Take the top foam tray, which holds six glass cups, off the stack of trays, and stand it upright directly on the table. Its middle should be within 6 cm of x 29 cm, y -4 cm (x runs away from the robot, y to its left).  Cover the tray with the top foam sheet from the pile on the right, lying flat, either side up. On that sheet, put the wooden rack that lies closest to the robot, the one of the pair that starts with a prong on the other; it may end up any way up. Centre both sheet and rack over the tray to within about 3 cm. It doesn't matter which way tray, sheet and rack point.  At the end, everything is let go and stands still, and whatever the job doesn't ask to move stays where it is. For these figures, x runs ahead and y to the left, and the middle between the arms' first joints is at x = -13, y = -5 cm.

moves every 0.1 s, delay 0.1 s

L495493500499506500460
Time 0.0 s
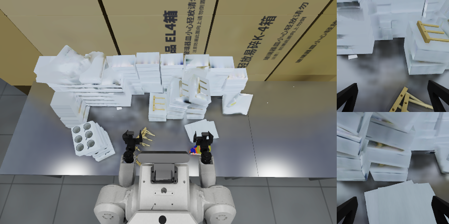C566 R556816354502537593600499498089e548803195 L433814357503536593600502496089e432803198

R497503499 L488486499498512501460
R497503499 L478477500498516503472
R498502500 L476475501498517504493
R499501500 L487483501499512503500
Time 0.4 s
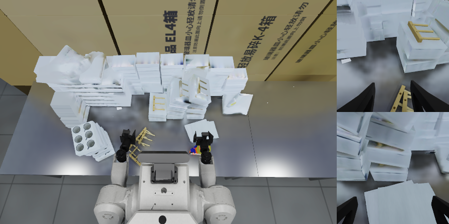C566 R556816354502537593600499498089e548803195 L428807357522539589597500476045e418802201

L486483500499512503500
L486480498497517501500
L476474500497519503500
L473472502498520505500
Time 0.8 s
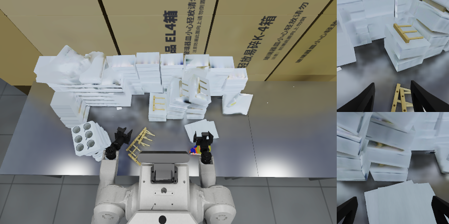C566 R556816354502537593600499498089e548803195 L423799357540541582590500456046e400798205

L478473501498521503500e433473523
L475475499497521503500e434469524
L469477497496520505500e436464522
L465478496495519506500e439461521
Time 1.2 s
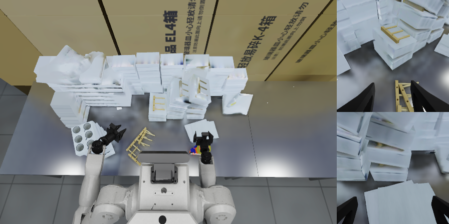C566 R556816354502537593600499498089e548803195 L418791356557544570578499437046e381791212

L463484494495516508500e447461515
L462489492495513508500e456462510
L464495490495509508500
L469501489495506508500
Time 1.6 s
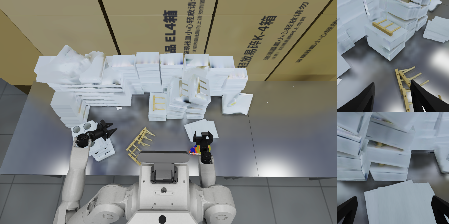C566 R556816354502537593600499498089e548803195 L403784354565553554563502422046e362778217

L472504488495505507500
L471505488495504507500
L469504489495504508500
L471504489495504508500
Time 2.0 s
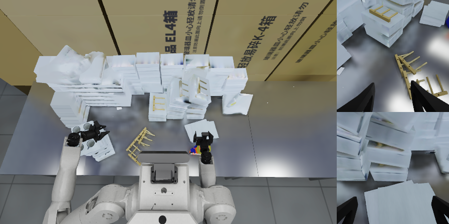C566 R556816354502537593600499498089e548803195 L392784349564561546558502418046e355769217

L471504489496504508500
L471504488496504507500
L470504488495503507500
L470504489495503508500
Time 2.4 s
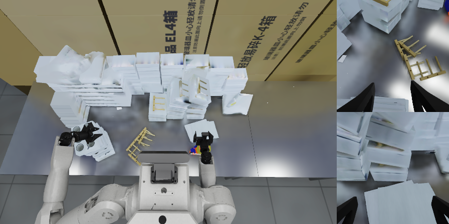C566 R556816354502537593600499498089e548803195 L381785345560569540553502415046e351762216

L471503489496504508500e496494501
L471503488496504507500e498498501
L471501490497503506500
L470502490496503507500
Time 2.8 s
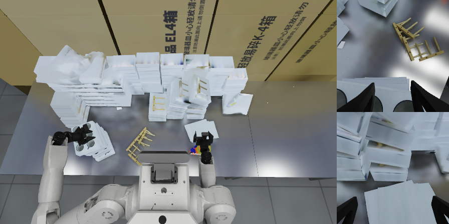C566 R556816354502537593600499498089e548803195 L370785340555576533548503413046e349759216

L470504489495504508500
L471502489495504508500e496494503
L470502489496504507500e497496502
L471500491497503506500
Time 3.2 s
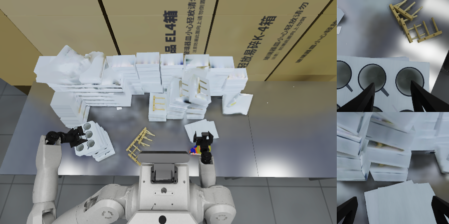C566 R556816354502537593600499498089e548803195 L359786336549584525543502410046e346755216

L470501489496503507500
L471502489495504508500
L482501494497503505500
L484501495498502504500e498498502
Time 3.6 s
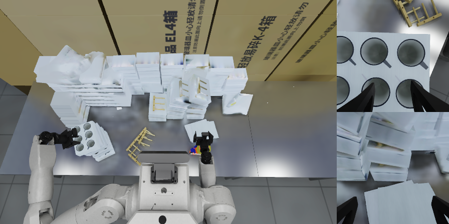C566 R556816354502537593600499498089e548803195 L348786333543588520540502408046e345752216

L483502493497502504500e499499502
L483501494498502504500
L486500496499501503500
L491504498499501503500
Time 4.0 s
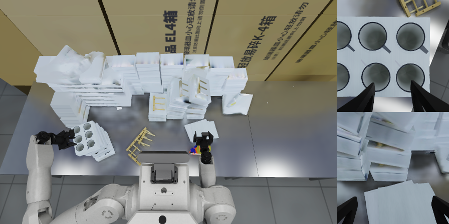C566 R556816354502537593600499498089e548803195 L344787331540590517537501407046e345752216

L494508498
L496508498
L496507499499501502500
L495508499
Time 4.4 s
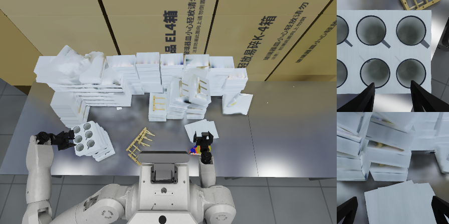C566 R556816354502537593600499498089e548803195 L342789330539591516536501407046e345752216

L496508499
L496504499
L497501499
L497501500
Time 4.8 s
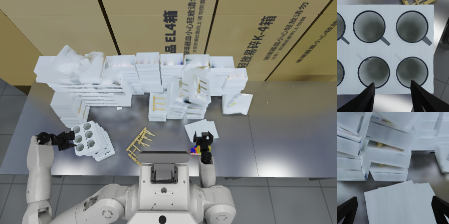C566 R556816354502537593600499498089e548803195 L342791330538591515536500407046e345751216

L497501500
L497500500
L498500500
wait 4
L503510501499502501500
L507520501499505500500
L509523501499504500500
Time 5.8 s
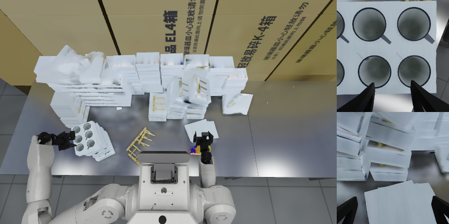C566 R556816354502537593600499498089e548803195 L342794330537592514534500406046e344751217

L506518502
L504515503e504510501
L504516502e505512502
L506516503
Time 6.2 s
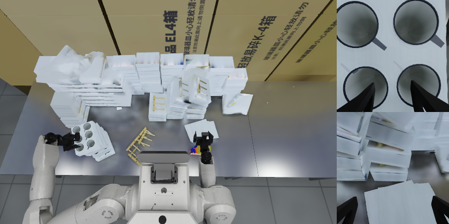C566 R556816354502537593600499498089e548803195 L345803331537592512531500405046e345752218

L506517502
L503510501500500500460
L500504500500499500460
L500502501500499499464
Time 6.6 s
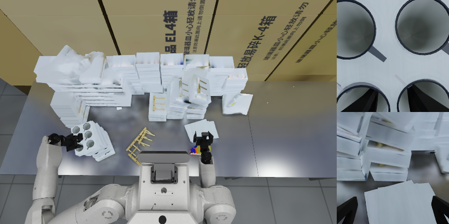C566 R556816354502537593600499498089e548803195 L346806331537592512531500405037e346754218

L501502500500500499464
L500502500501500500465
L501502500
L501491501
L501479501
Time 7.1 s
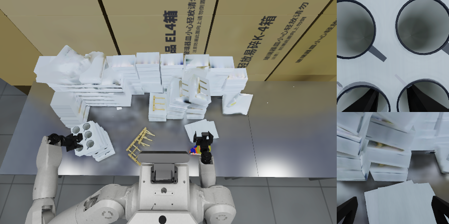C566 R556816354502537593600499498089e548803195 L346807331537592512531500405036e346754218

L499472500
L501469500500500499467
L503479503500501499471
L503488503501501500472
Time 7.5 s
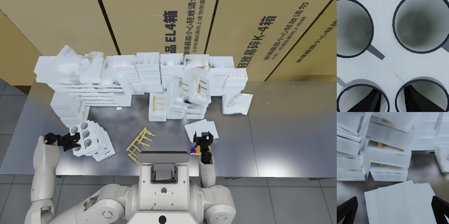C566 R556816354502537593600499498089e548803195 L345799330538592512533499405029e345754217

L502493503501501500472
L502493502
L501493502
L501493502
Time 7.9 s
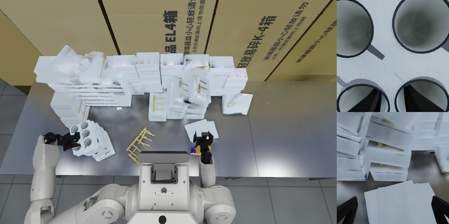C566 R556816354502537593600499498089e548803195 L346799330537592512532499405028e345753217

L501495502
L501497501
L501498501
L501498501
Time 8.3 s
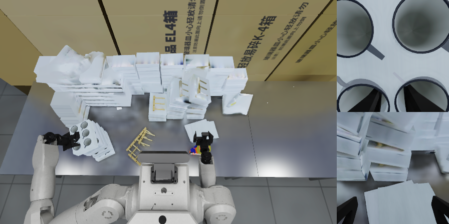C566 R556816354502537593600499498089e548803195 L346798330538592512532499405028e345753217

hold
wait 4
L511500501
L523500501
L531500501
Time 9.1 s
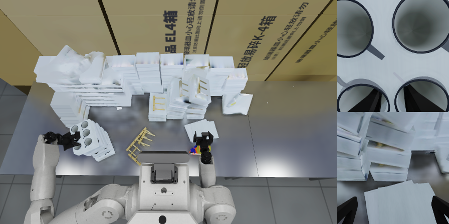C566 R556816354502537593600499498089e548803195 L348797331538592512532500405028e345753217

L531502500
L529502500
L529503499
L529501500
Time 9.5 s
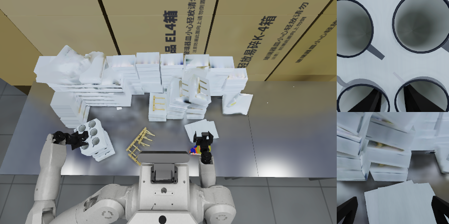C566 R556816354502537593600499498089e548803195 L362796331538592512532499405028e346754217

L529502500
L529501501500501501490
L529501501
L529500501
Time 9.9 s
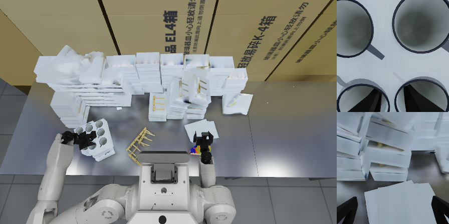C566 R556816354502537593600499498089e548803195 L373797331538592512531499405028e346755217

L528499502
L528500502
L529500502
L529500502
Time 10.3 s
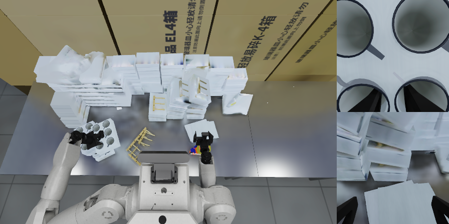C566 R556816354502537593600499498089e548803195 L385797331538592512531499405028e346755219

L529499502
L529500502
L529501502501502501490
L529503502
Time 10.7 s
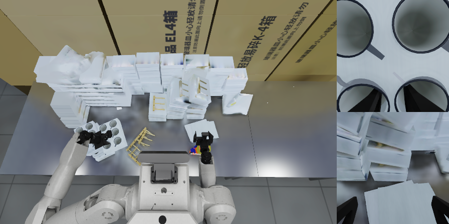C566 R556816354502537593600499498089e548803195 L398797331537592511531499405028e345755223

L529503503e500506513
L528505504e501507514
L527506505502502500490
Re505500500 L526508505
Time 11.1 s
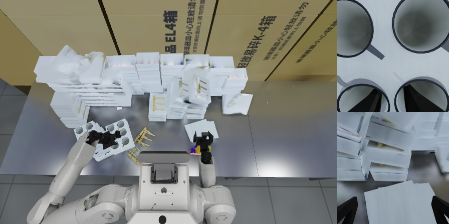C566 R556816354502537593600499498089e548803195 L409800332537592511530499405028e345757227

Re505500500 L526509505501502501490
L525510505
L524510506501502501490
R505503502502495496460 L524511507502502500490
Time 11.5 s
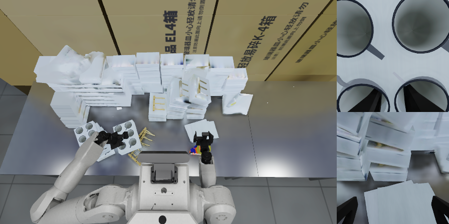C566 R556816354502537593600499498089e552803195 L421806332537592509527498404028e345759234

R510506503504491492460 L524512507502503500490
R517511505504487488466 L523513509
R523512506505486487487 L524513508501501500490
R524512506506486486500 L524512508502502500490
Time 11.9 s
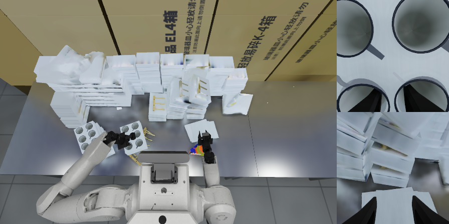C566 R560818356490531595598487514041e564801196 L431812333537593507524498403028e348765240

R523512505506486486500 L525512508
R521512505505485486500 L525513508502501500490
R522512506505485486500 L526514507501502500490
R523511507506486486500 L526514507
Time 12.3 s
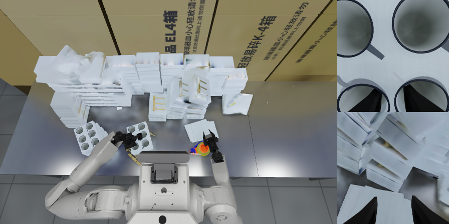C566 R567823357476526593589467532041e582797199 L440818334536593507521499402028e354772245

R522511508506486486500 L526513508502501500490e521525510
R522510508506485486500 L527513507502502500490e523526509
R523509508506485486500 L529515505
R523509508506486487500 L530515504
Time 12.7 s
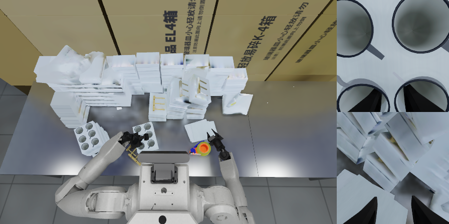C566 R574828360461524589572448546041e596793204 L450824335536593507519500402028e361780249

R522509508506486487500 L528514505501502499490
R522510508506485487500 L527514507
R523509509506485486500 L527514507502502500490
R522510508506486486500 L529514505e529524505
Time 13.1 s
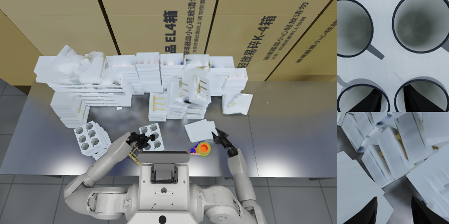C566 R583831362448525582551432553041e607789212 L460830336536593507517501401028e368787252

R521509508506486487500 L529514504e531525504
R521510508506485487500 L532515504500501499490
R522509509506485487500 L531516501499502500490
R523508510506486487500 L529514504501502500490
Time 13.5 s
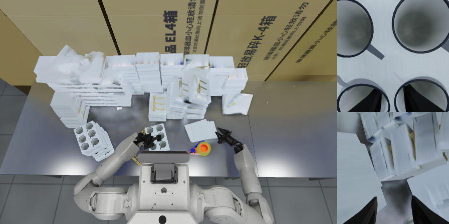C566 R590836363436530571524421556041e615786222 L470837337535593505515499401028e378794254

R522507510506486487500 L528512507502502500490e533521501
R521508509506486487500e519486530 L529514506e537522498
R522507509507486488500e521483531 L534516502501502499490
R525507509506485487500 L535517497
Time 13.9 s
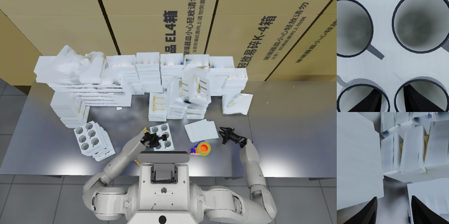C566 R595842365428537558498414551041e621781233 L480842340534594507514502401028e388800256

R527506511506486487500 L530517501
R528502513507486486500 L524518506502499501490e536517493
R531502512508484484500e530457544 L521521506502498502490e539517488
R534502514509483483500e522462546 L520526499501497501490
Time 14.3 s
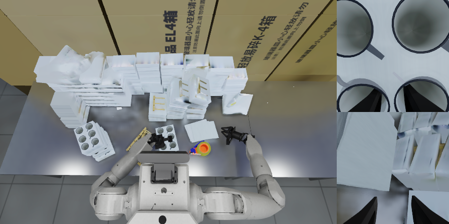C566 R602846367425544549478413543041e630771245 L486850343532594510516505401028e398805254

R536505514509482482500e516467546 L517530491499497500490
R530503511507485486500e513472538 L509519494e525509481
R529505511507485486500e507479536 L504516496500498501490e526509480
R527506512507485486500e503484534 L508514499502497500490
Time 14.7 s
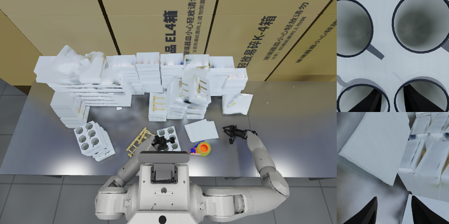C566 R606849368424550541462414534041e634765255 L488859341530595510520504402028e407809249

R525504513507487487500e501488530 L511515495
R516503514505492491500e500492524 L508512493
R506502513504496496500e499495517 L505508497e521505487
R499500511 L504504501e524505486
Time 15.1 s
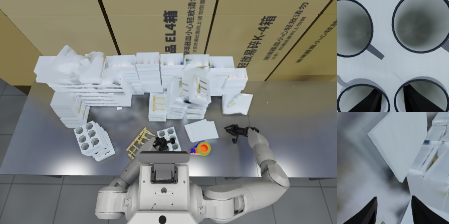C566 R611852371425557534449418524041e634762262 L489863340530595510521504402027e413810245

R497501508 L509504498
R496506503 L513505492
R495507502 L508505494
R495507502e500496508 L505505497e520503489
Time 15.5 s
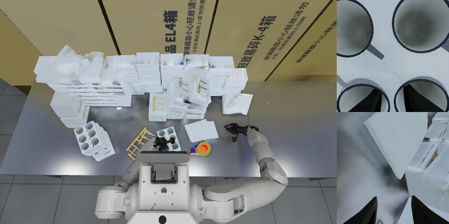C566 R610853373425556535449417523041e633762265 L490864341530595512522505402027e418812242

R497504501e502492508 L505505497e523504488
R501497505 L509504495
R504491509 L512502491
R504492507 L509502493
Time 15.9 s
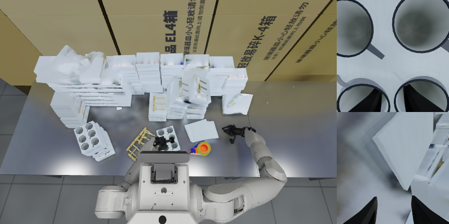C566 R607856372425557534449418524041e633762267 L489865342530595513522506403027e422812240

R503497502 L508502494
R502499501 L507502494
L505502495
L502502496
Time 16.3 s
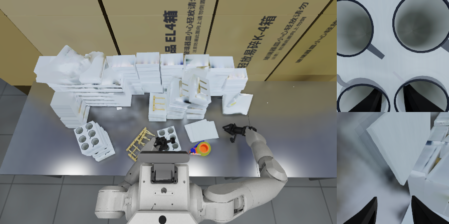C566 R608856373425557534449417524041e633762267 L490865342530594513522506403027e423812239

L501501497
L501501497
L501501497
L501501498
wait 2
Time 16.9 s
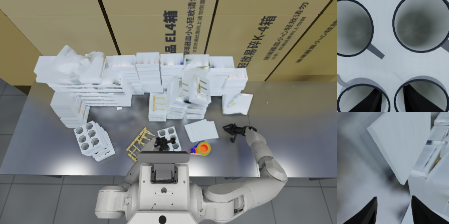C566 R608856373425556535449417524041e633762267 L491865341530594513521506402027e423812239

hold
L500500500500499501519
L500500500500499501519
L500500500500500500517
L495500504
L495500504
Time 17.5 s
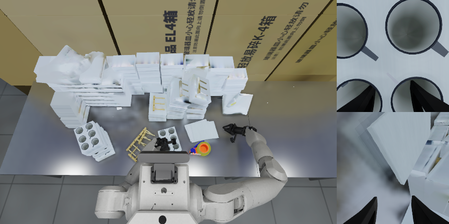C566 R608856373425556535449417524041e633762267 L492865340531594511521505402045e423812239

L496500504
L498500503
L496487502
L494474500
L491465499
L488463500501500499500e499500494
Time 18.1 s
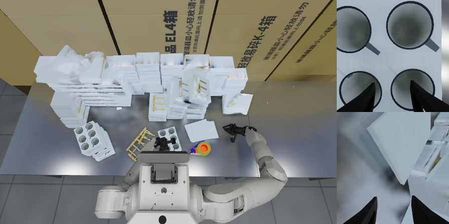C566 R608856373425556535449417524041e633762267 L491857339531594511521504402045e421812238

L481463499500500496500e500499488
L479464497500499493500
L481467489499501492500
L475468491500501493500
